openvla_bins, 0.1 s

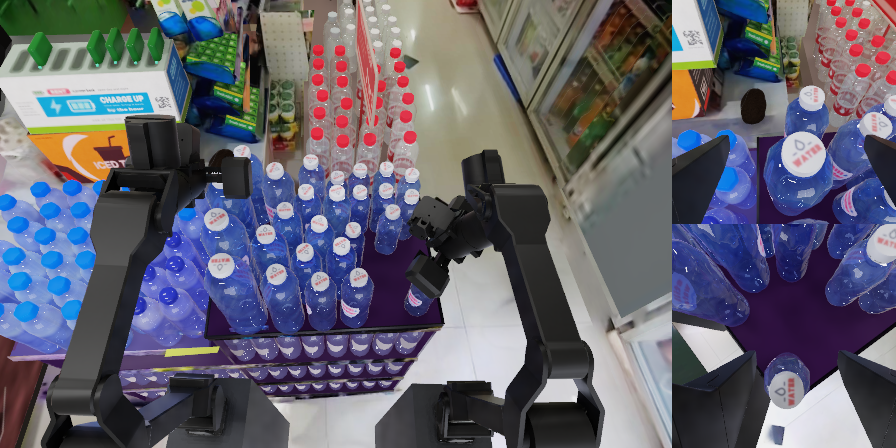R 159 56 711, -35 32 88, 56 -68 47, 53. L -222 -98 674, 3 -37 93, 100 3 -2, 86. Camera 830, 1 -53 -85

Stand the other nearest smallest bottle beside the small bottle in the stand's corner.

115 117 134 128 120 114 157 128 128 128 128 128 128 255
